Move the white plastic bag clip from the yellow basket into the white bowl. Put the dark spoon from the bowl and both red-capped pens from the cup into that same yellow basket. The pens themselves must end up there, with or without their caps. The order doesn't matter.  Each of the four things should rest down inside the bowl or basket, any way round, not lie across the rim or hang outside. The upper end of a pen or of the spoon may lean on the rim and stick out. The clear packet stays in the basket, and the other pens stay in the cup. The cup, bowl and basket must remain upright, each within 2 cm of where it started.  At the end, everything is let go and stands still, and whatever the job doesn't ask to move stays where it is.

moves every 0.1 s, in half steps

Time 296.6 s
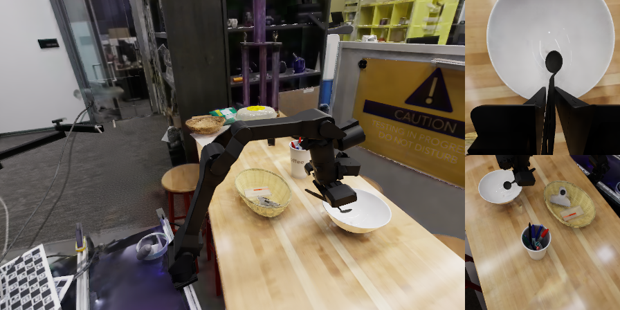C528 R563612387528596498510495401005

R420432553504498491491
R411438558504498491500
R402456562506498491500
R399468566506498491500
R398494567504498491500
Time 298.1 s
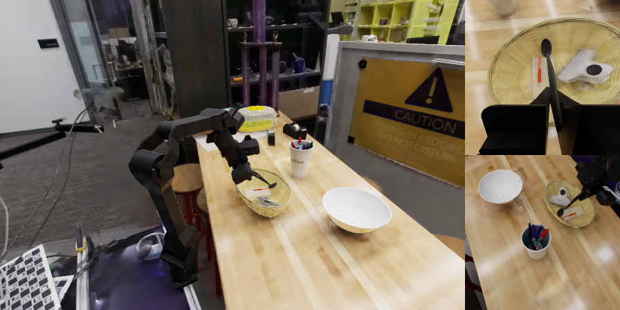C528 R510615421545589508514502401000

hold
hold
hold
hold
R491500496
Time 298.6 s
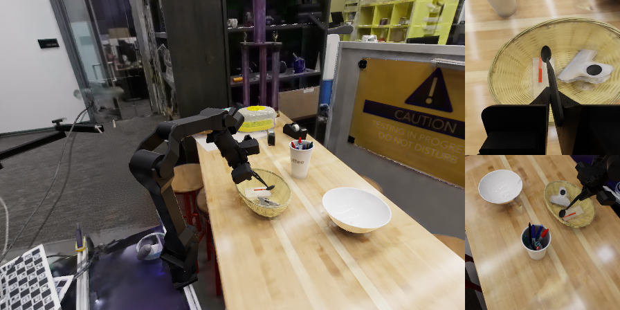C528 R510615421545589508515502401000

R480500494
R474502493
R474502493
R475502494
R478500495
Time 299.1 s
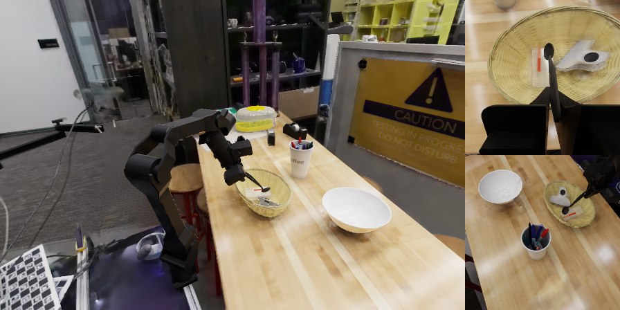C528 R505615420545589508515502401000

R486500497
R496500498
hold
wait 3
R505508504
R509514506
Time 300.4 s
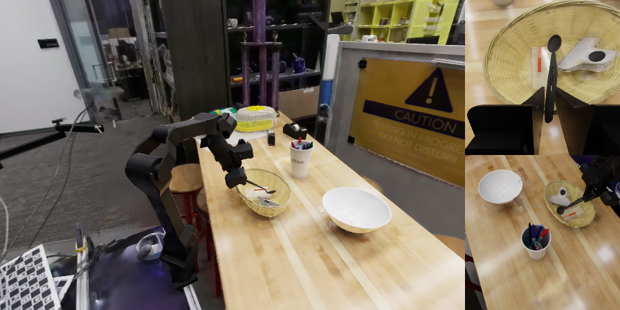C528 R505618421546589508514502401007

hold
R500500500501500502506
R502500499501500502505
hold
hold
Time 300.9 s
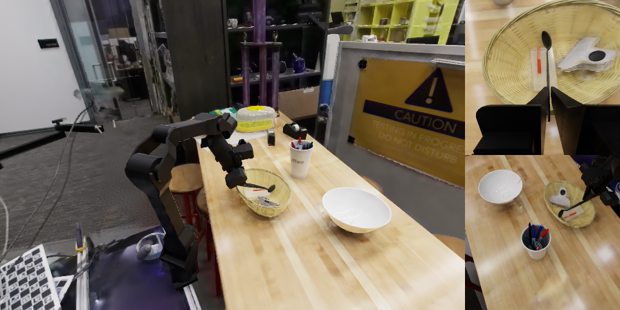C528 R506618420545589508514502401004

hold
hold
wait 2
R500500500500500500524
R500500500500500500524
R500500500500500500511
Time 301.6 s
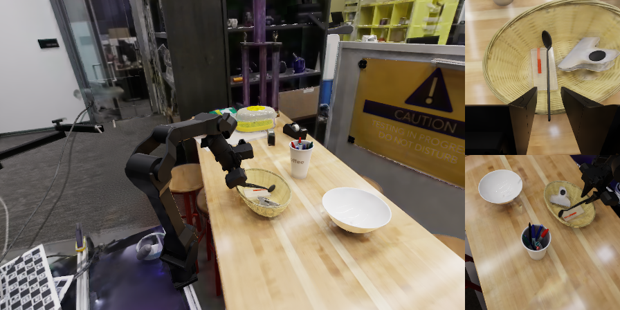C528 R505618421545589508514502401030

hold
hold
hold
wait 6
R498486497505508504500
R496474493508518509500
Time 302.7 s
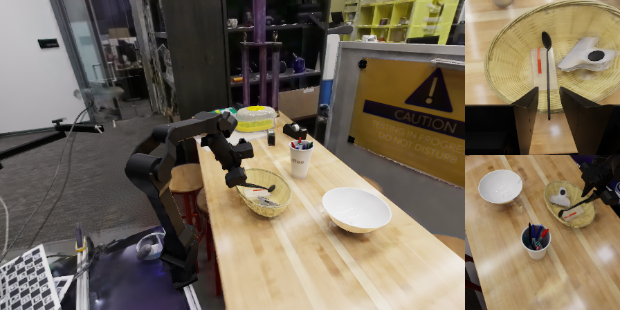C528 R505616420544589509511504401028

R504470476517530515500
R514472463522538519500
R529480444524544523500
R533486437524544523500
R538496433522546524506
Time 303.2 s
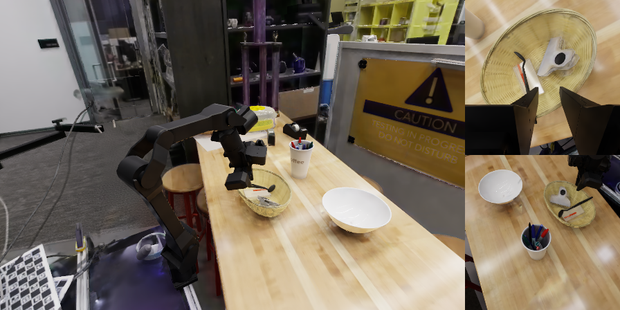C528 R511611408531594512474521406029

R541498437524546523506
R534506453523540521500
R527512469519534519500
R516518488513524513500
R512520500510518508500
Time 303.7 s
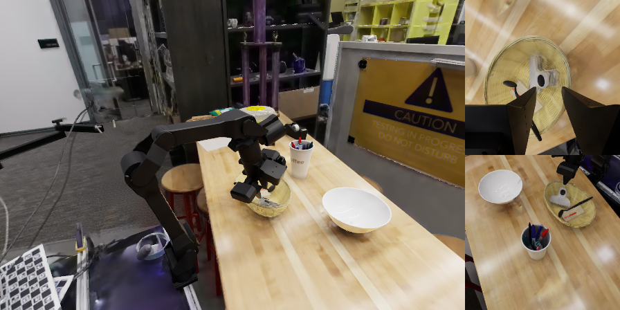C528 R518613399522596519444528422033

R505512504505508504500
R501506502
hold
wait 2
R505516508
R510534515499500503500
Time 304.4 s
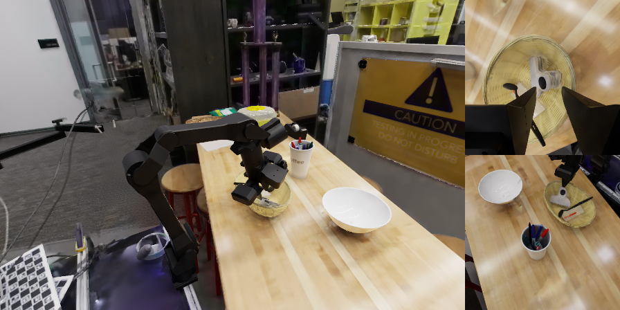C528 R519615400521596520442529424033

R511540517
R511534514
R509530511
R509528511
R504516507500500500467
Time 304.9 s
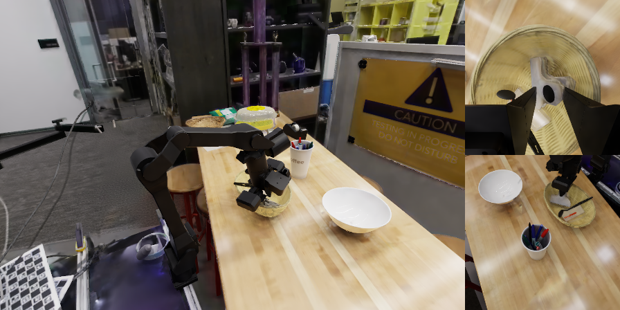C528 R522624404520596520442528424026

R501506502498500501467
R499502498498500501482
R499502498498500501487
R499504498498500501487
R499504498500502500487
hold
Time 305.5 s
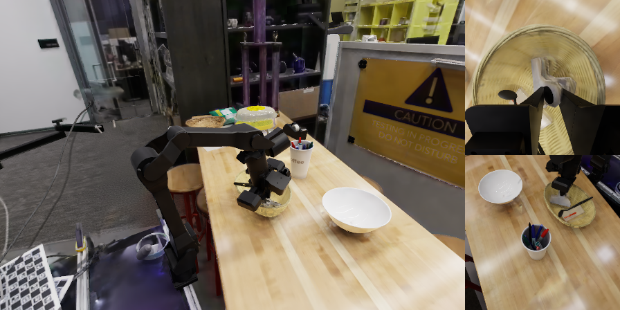C528 R522624404520596521442529424014

hold
hold
hold
R499480498
R499456498
R513424494
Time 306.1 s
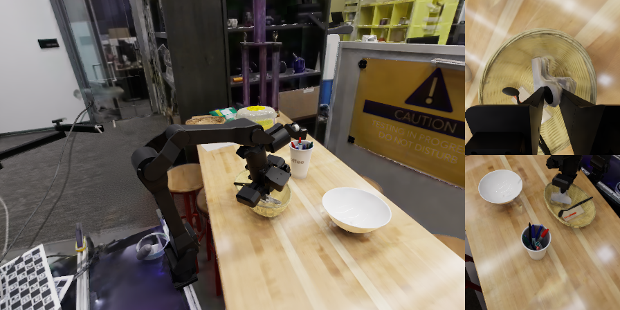C528 R522620404519596520441528424014

R521408489
R553408476500498496490
R572418469498498494490
R592438459498498494490
R600452456500498493490
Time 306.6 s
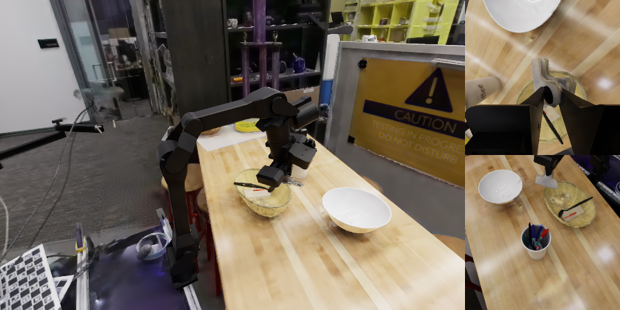C528 R539599396523596519442529424014

R607472452501500490490
R608482451500500488490
R607500452500500488490
R607510452499498491490
R604530456500498488490
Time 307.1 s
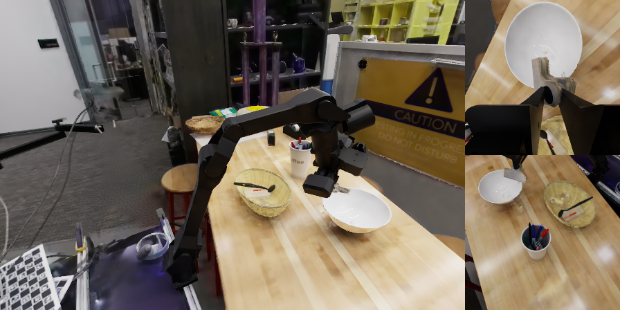C528 R565599384530594519445533423014

R603538457499500484490
R574554468498500494490
R550562478499498503490
R522552491499498506490
R510538496
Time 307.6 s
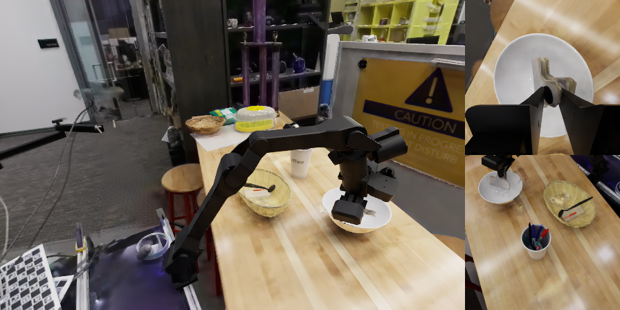C528 R579613378531593518446533422014

R503518501
R500504500
hold
R500496500
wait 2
R501512502
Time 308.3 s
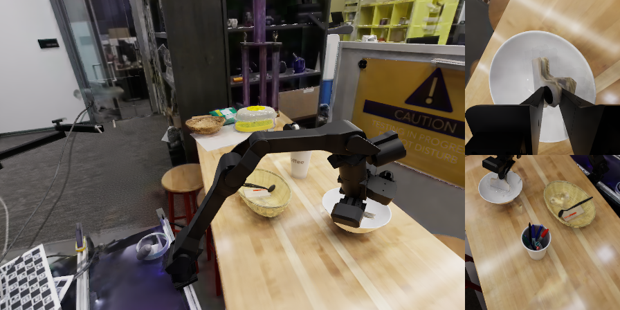C528 R579615378531593518446533422014

R501528502501502502490
R501534502
R503532501
R501520502502500499521
R501506502502500499521
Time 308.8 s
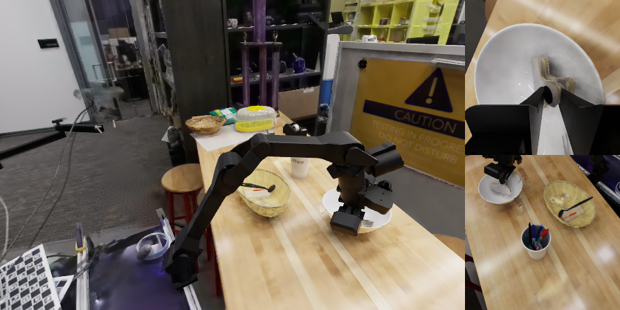C528 R580621378531593519446534423024

R500500500500500500520
hold
hold
hold
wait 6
R491480494497492492500
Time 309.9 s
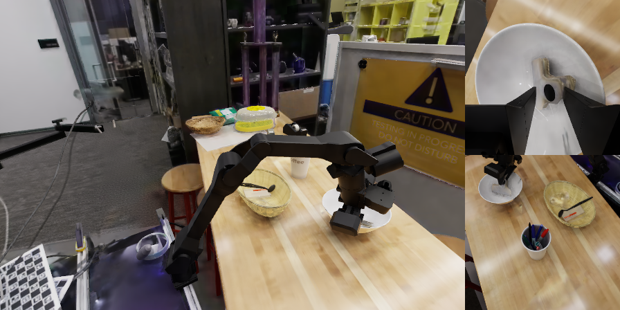C528 R579621378531593519446534423034

R482462486494484483500
R470450498490472473500
R465444515488466465500
R461448543485462462500
R458454562484460460500
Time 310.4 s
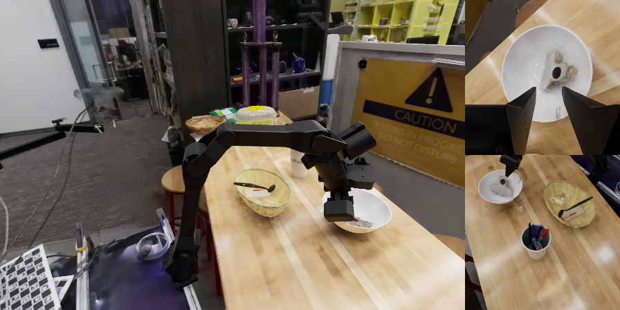C528 R571608382550584522478536410034

R460460575484458460500
R459466585484458460500
R460470594485460457505
R460472598485460457505
R461474603486460459506
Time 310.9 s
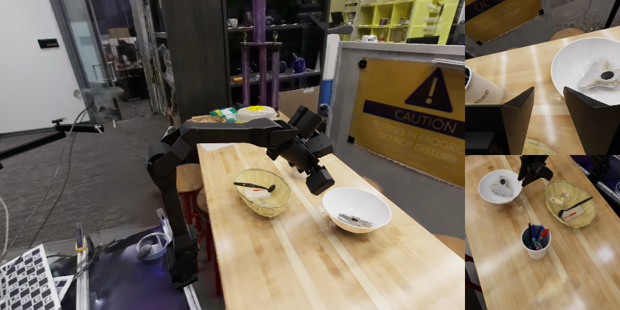C528 R561599405567566534524524406039

R459476608486460459500
R457478612485458457505
R459476611485460457500
R459478611484460460500
R459478608484460460500
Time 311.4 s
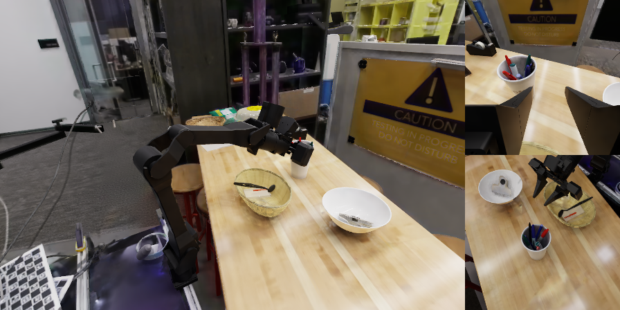C528 R552594430572547550557501418043

R464480596485464462500
R467484587488468465500
R478488563491478475500
R484494543494484483500
R494498520497492492500
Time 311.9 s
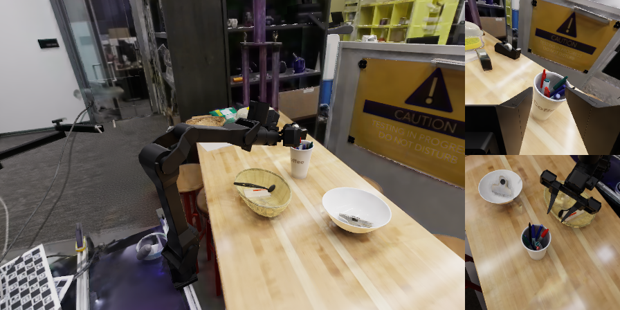C528 R545590450568534564573476435043

R497500507
hold
hold
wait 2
R510510508500500500491
R520518513498500501491
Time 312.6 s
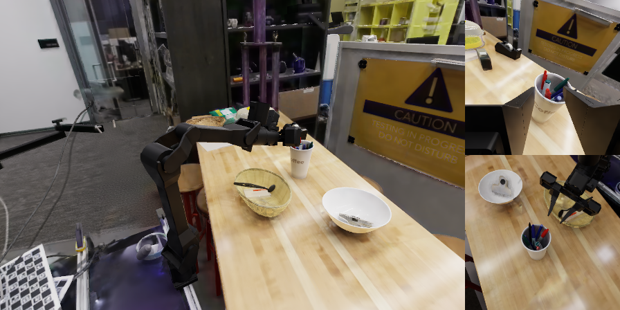C528 R546591451568534565573476436033

R522524517497500499488
R521522515499500498495
R518520514
R517518513
R516516511
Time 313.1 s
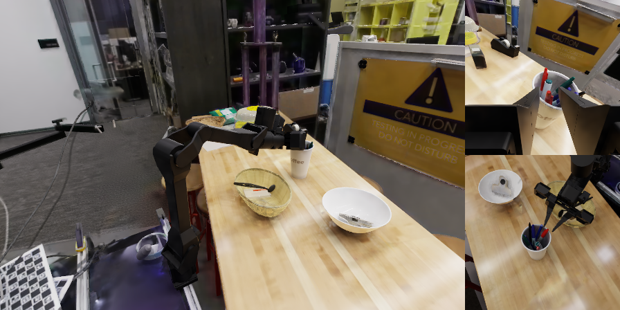C528 R551597455568534564573475436025

R515518509
R509510506500500500476
R504504502500500500476
R500500500500500500490
R500500500498500501493
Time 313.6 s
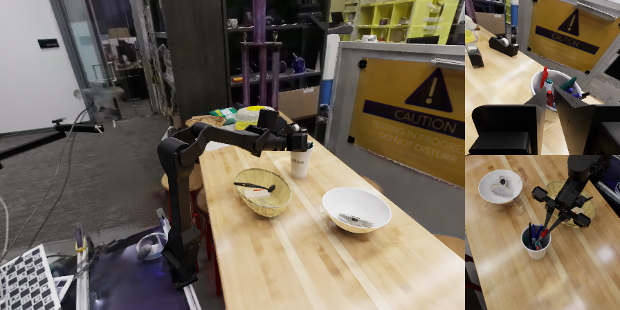C528 R552598455568534564573475436008

R500500500498500501493
R500498500499500498493
hold
hold
hold
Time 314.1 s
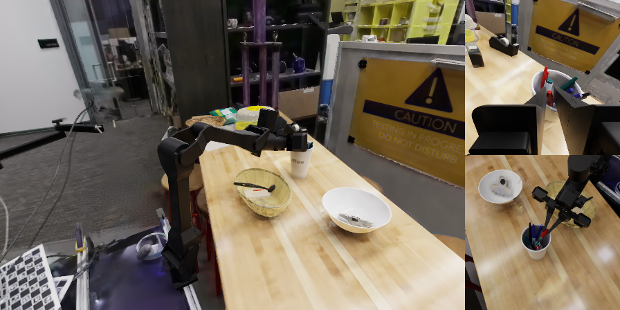C528 R552598456568535564573475436008

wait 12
R494482502
R488460503
R485446502
R485446502
R483434503
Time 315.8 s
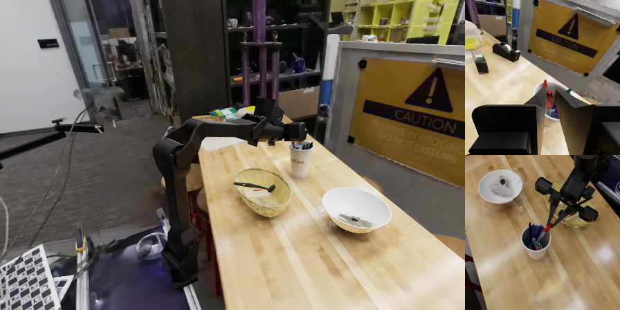C528 R549588456568535564573474436008

R479422504
R476408503
R478402502
R478398502497500502493
R481398503495498503493
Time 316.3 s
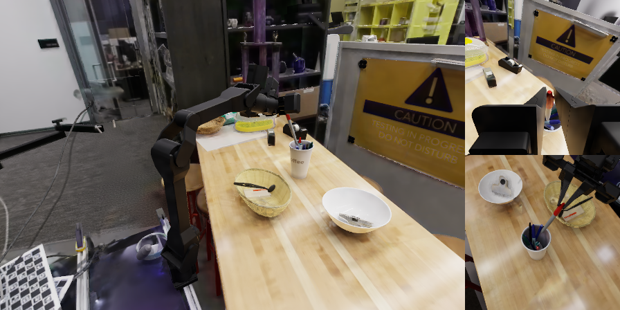C528 R544564457568536564573474437008

R479460489472494508493
R472524478454490513493
R467574471442488517493
R464590469442486517493
R462594465444486516493
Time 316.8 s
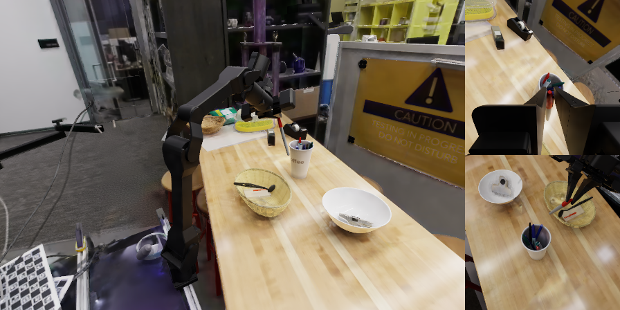C528 R536574451556567549582462458008

R463598464444488516493
R460598463444488516493
R460600463442488517493
R462600462441486516493
R462600462443486515493
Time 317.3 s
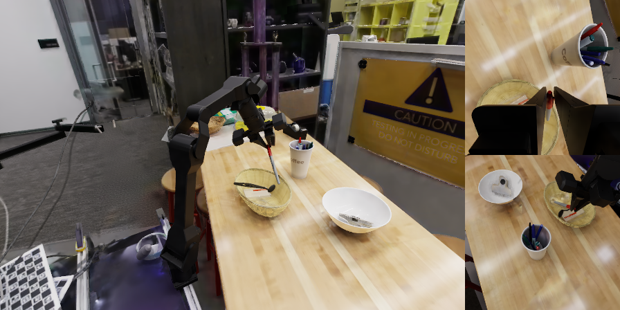C528 R527596443543589519590460484008

R464590466450488515493
R469580470455490514493
R477556479468492509493
R484540486477494505493
R493520493488498503493
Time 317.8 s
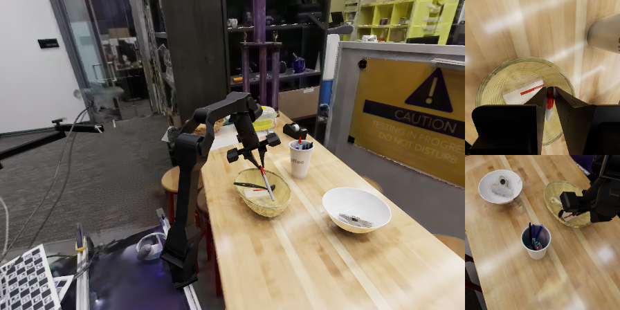C528 R520614436534594490594467505008

R498506497
hold
hold
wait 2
R500510500
R500522500
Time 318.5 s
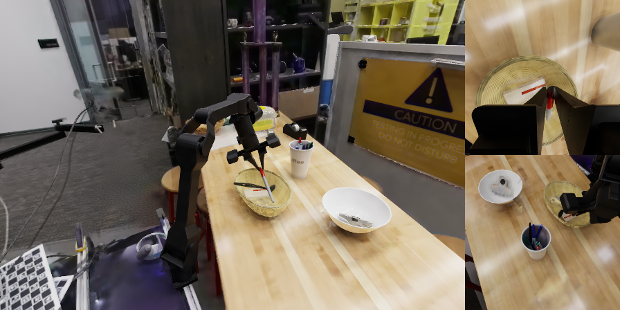C528 R520616436533594488594468506008

R500528500
R500524500
R500512500502500499515
R500502500502500499515
R500500500500500500514
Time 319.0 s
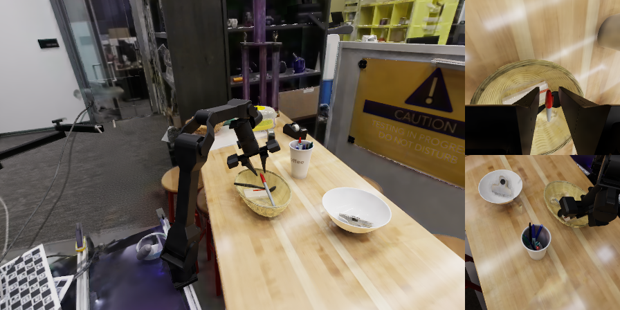C528 R520619436533594489594467506024

hold
hold
hold
hold
hold
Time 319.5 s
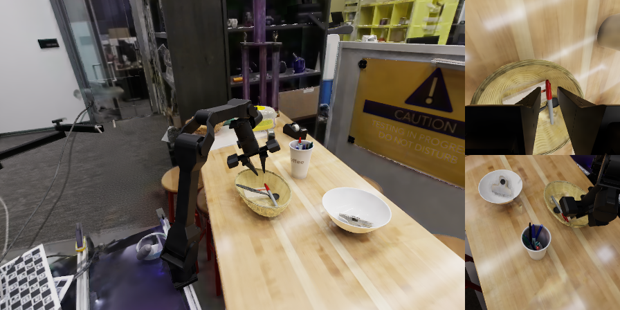C528 R520619436533594489594467506022

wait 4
R499480503512504500500
R499460506522508501500
R513442518536512501500
R530436529543516501500
R552438541550518501506
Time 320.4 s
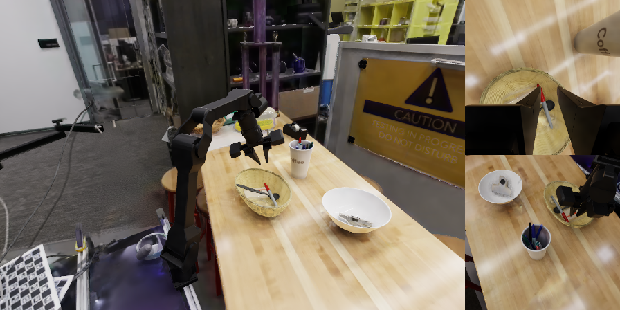C528 R524608440532594510594469489023

R566440548553518502506
R578444553555518501511
R585448556553518502508
R586452557554518504513
R587452559554518504508
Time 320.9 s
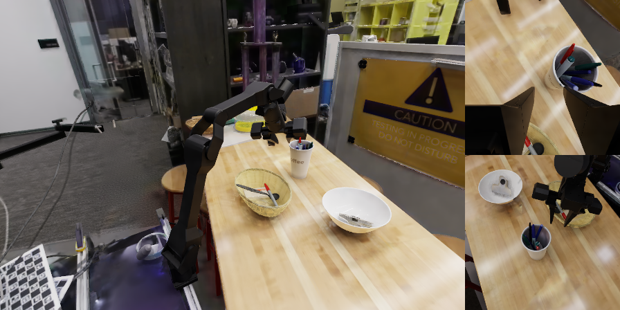C528 R545596454535582546591483461041

R579458550549518502507
R570462543543516501500
R546474532531510500500
R533482522522506501500
R516492511510504501500
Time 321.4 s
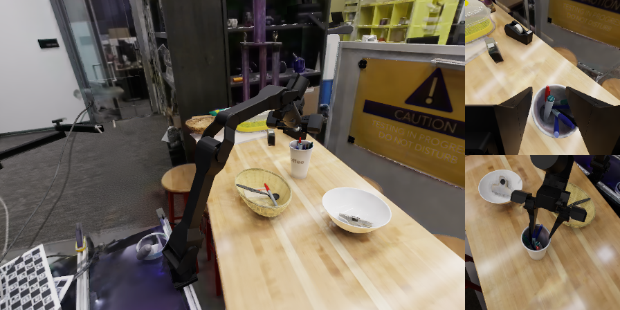C528 R558589462540567563586496449044

R505496504
hold
hold
hold
hold
R503512505500500500489
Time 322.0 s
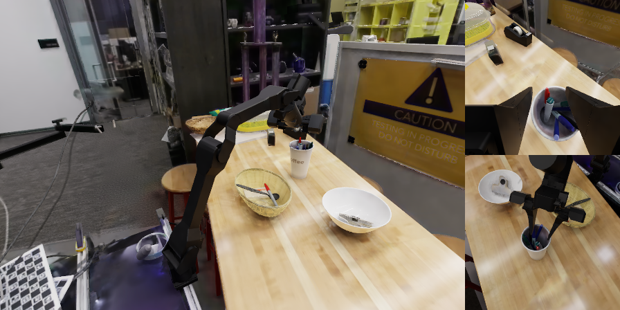C528 R558589463541566563585497448044

R507524512502500499489
R510532512500500500488
R510530512
R507526512500500500495
R506524510
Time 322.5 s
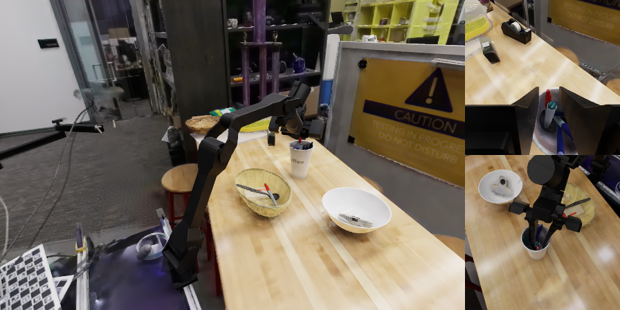C528 R560596466541566563586497448025

R506524510
R507522507
R505512504501500502477
R503506501500502500477
R500502500500502500491
